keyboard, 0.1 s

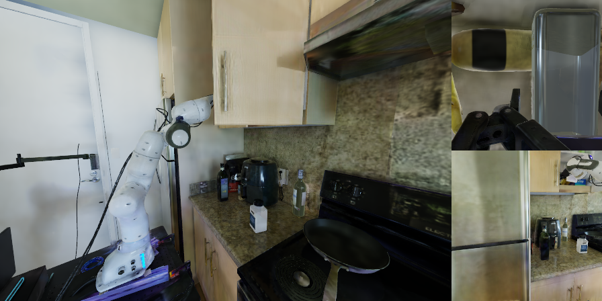R 284 -166 1034, 64 29 71, -74 -1 67, 76. Camera 563, 0 14 99, 100 1 0

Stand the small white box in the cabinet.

> a12 s14
